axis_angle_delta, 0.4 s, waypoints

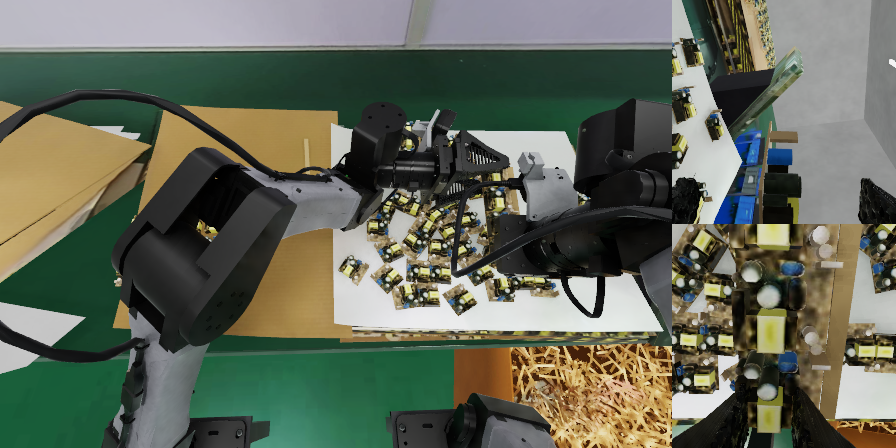R 218 -256 122, 31 -3 -95, -8 -100 0, 23. L 342 -257 133, -9 -100 -1, -16 0 99, 78. Camera 45 -18 523, 49 -2 -87, -3 -100 1

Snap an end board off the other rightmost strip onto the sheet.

right gripper: 0.0
left position: 0.0 -0.4 0.0; rotation: -0.31 0.05 0.95 0.4; gripper: 7.8
